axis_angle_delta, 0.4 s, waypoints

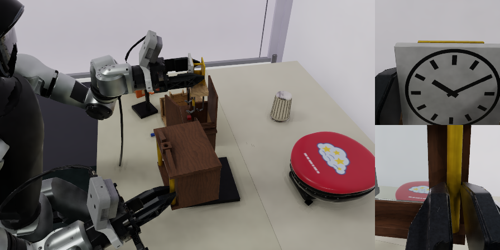R 300 -234 268, 92 30 24, 31 -95 0, 8. L 390 15 338, 100 -4 7, -4 -100 0, 54. Camera 280 -577 679, 12 77 -63, 99 -16 -1

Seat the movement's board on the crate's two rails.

right position: 0.1 -0.2 0.2; rotation: -0.02 -0.74 -0.68 0.7; gripper: 0.0
left position: -3.6 2.4 0.2; rotation: -0.05 -0.06 -1.00 5.5; gripper: 1.3
